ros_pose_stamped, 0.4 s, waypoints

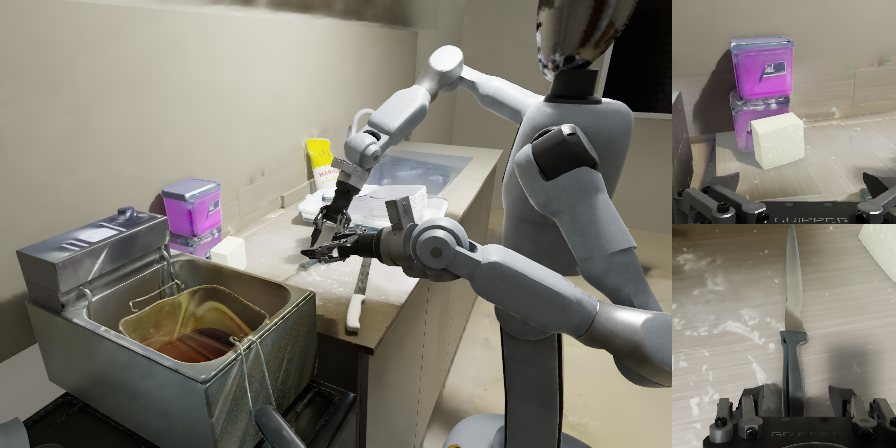R 525 144 174, 20 52 -83, 97 -23 9, 55. L 423 345 292, 93 -24 -27, -25 -97 -3, 102. Camera 10 1097 685, 41 -83 -37, -90 -44 0
right_pose: {position: {x: 0.5253, y: 0.1443, z: 0.1741}, orientation: {x: -0.741, y: -0.606, z: -0.251, w: 0.144}}
right_gripper: {position: 0.0551}
left_pose: {position: {x: 0.4227, y: 0.3450, z: 0.2924}, orientation: {x: 0.790, y: -0.110, z: 0.600, w: 0.067}}
left_gripper: {position: 0.1018}

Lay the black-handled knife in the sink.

right_pose: {position: {x: 0.5297, y: 0.1519, z: 0.1577}, orientation: {x: -0.744, y: -0.604, z: -0.249, w: 0.143}}
right_gripper: {position: 0.0126}
